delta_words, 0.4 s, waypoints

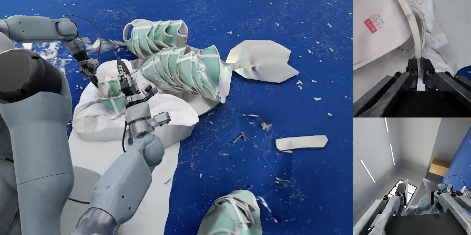R -172 487 574, -33 -38 86, 17 88 45, 32. L -406 875 844, 35 86 -38, -41 -23 -88, 6. Camera 1053, 1 81 59, 100 -1 0

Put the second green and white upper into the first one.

R close 1 L down 45 near 10 tipaway 0 close 6
